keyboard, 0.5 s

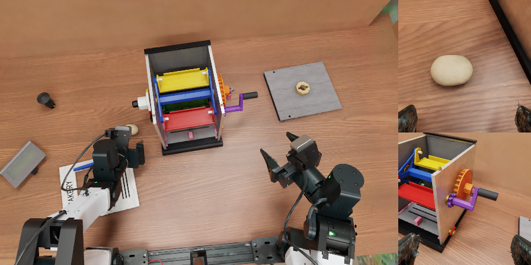R 183 677 210, -49 28 82, 85 -6 53, 69. L -231 887 283, 10 65 75, 99 -4 -9, 78. Camera 947, -1 94 34, 100 1 0

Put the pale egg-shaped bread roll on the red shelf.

-
